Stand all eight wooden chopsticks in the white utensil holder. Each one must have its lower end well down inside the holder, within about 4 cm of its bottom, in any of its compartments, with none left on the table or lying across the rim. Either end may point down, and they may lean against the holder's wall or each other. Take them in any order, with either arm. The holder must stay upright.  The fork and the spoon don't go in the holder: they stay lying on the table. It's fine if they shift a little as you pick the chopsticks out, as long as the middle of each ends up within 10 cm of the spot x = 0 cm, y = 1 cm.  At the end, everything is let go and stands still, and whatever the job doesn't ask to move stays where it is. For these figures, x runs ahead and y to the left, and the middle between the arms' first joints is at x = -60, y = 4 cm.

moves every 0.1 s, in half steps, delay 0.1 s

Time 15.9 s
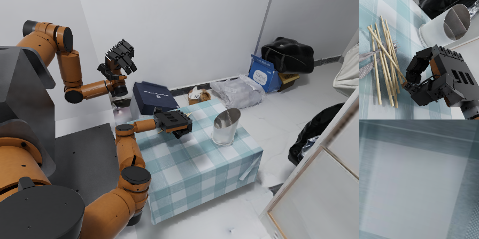C544 R496695426487599501401487510025e469641324 L442621451560550438564423500031e348672481

hold
R500502500500500500493e508494501
R500502500500500500493e510494501
R502500500500500500492
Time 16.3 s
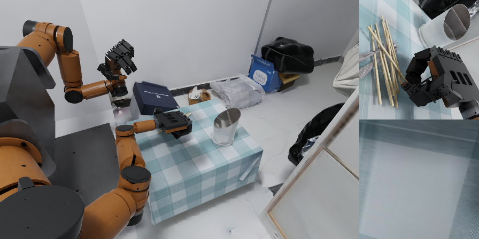C544 R496696426487599501401487509013e469641324 L442621451560550438564423500031e348672481

R500502500500500500493
hold
hold
R500488500
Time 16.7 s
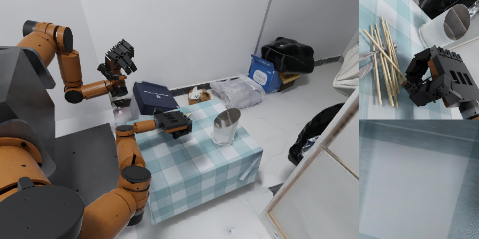C544 R496696426487599501401487509010e470641324 L442621451560550438564423500031e348672481

R500476500
R500472500
R500474500
R500474500
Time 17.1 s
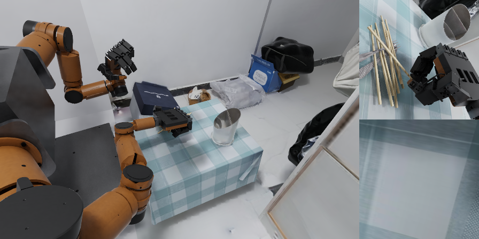C544 R496690426487599500401487509010e472639325 L442621451560550438564423500031e348672481

R500472500
R500474500
R500476502
R500474502
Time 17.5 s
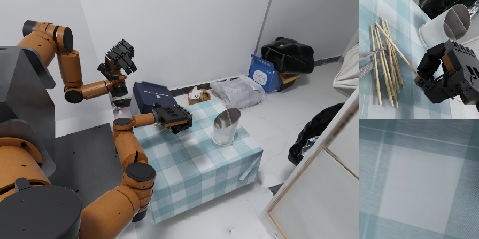C544 R496685426487599500401487509010e473637325 L442621451560550438564423500031e348672481

R500472500
R500472500
R500472500
R500474500
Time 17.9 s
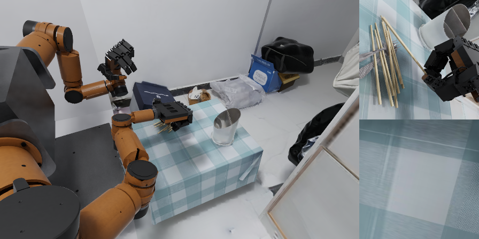C544 R496678425487599500401487509010e475635326 L442621451560550438564423500031e348672481

R500476502
R500488502
hold
hold
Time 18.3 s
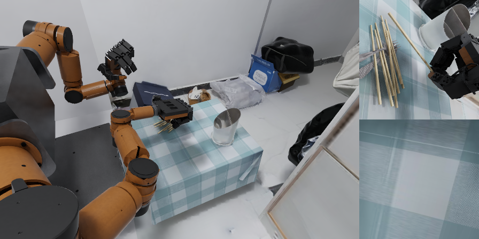C544 R496675426487599501401487509010e476634326 L442621451560550438564423500031e348672481

hold
R500500500502500502500e504500498
R500502502503500506500e506500497
R499504506507502511500e506500497
R497504510512506515500e509500495
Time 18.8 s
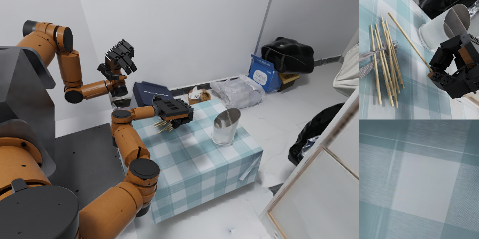C544 R496676426482598504402482510010e477634326 L442621451560550438564423500031e348672481

R495502511514506520500e511500493
R494500513517506526500e515500492
R496498516521510530500e517500490
R498494518525512533500e519500488
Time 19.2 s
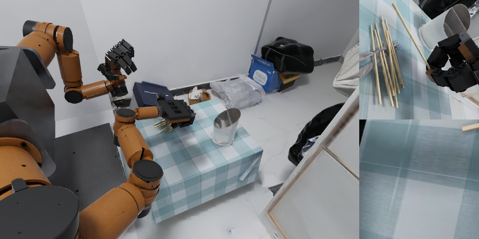C544 R494676430464592518408462512010e480634324 L442621451560550438564423500031e348672481

R498488522528514537500e522500486
R500482522528516539500e522500486
R502474522531518544500e524500485
R508466523533520546500e526500481
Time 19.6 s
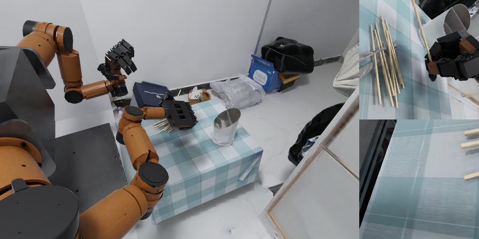C544 R494672435443570543426433510010e484634321 L442621451560550438564423500031e348672481

R514458522535522548500e526500481
R518448520537524550500e529500477
R526442517537526550500e529500477
R535434514538528553500e529500475
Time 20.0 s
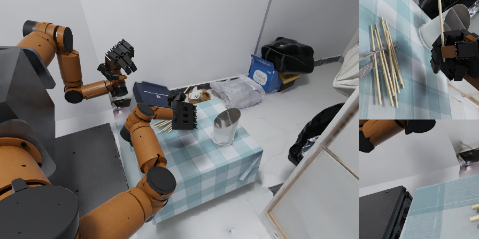C544 R498661440434529569458409498010e490634317 L442621451560550438564423500031e348672481

R541428509540528555500e529500473
R548426501538530555500e527500473
R557424494538530557500e527498473
R562422489538530557500e527498473
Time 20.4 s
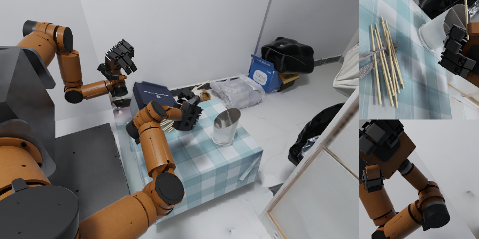C544 R508644441451479584496403474010e495634311 L442621451560550438564423500031e348672481

R568422481538532557500e525498473
R571424476536530556500e523498472
R574430468536530556500e523498470
R574432464536530556500e523496470
